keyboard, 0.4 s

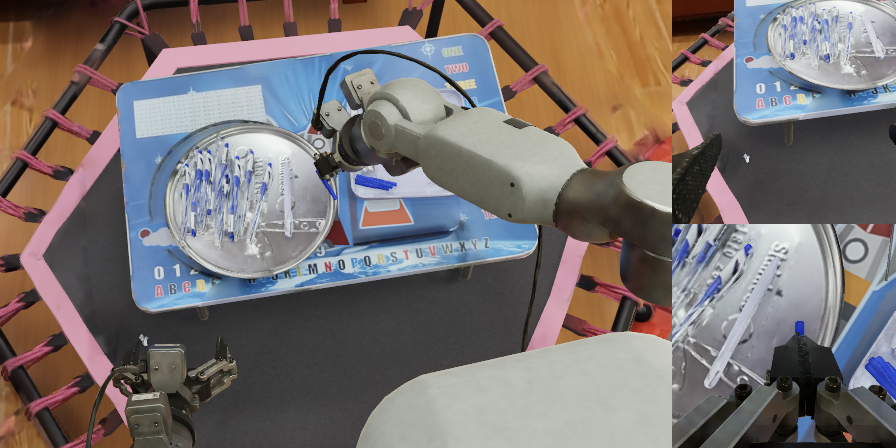R -20 1212 634, -32 93 20, 83 17 53, 4. L -202 1133 354, -6 61 79, 100 0 7, 100. Camera 1262, 0 91 42, 100 0 0

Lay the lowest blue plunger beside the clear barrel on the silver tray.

R> a16 f7 w2 k3 e16 j2 x4
